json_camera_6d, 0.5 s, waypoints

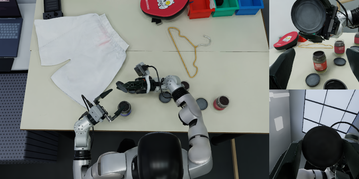R -47 -11 928, -92 4 -39, -39 11 92, 55. L -71 37 967, 76 -64 6, 64 76 -11, 75. Camera 1109, -1 -31 -95
{"right": {"position": [-0.047, -0.011, 0.928], "rotation": [-0.084, -0.993, 0.088, -0.387, 0.114, 0.915], "gripper": 0.055}, "left": {"position": [-0.071, 0.037, 0.967], "rotation": [-0.024, -0.124, -0.992, 0.644, 0.757, -0.110], "gripper": 0.075}}

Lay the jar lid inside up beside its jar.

{"right": {"position": [-0.054, -0.011, 0.932], "rotation": [-0.062, -0.971, 0.233, -0.400, 0.238, 0.885], "gripper": 0.014}, "left": {"position": [-0.080, 0.024, 0.942], "rotation": [-0.090, 0.006, -0.996, 0.704, 0.708, -0.059], "gripper": 0.076}}
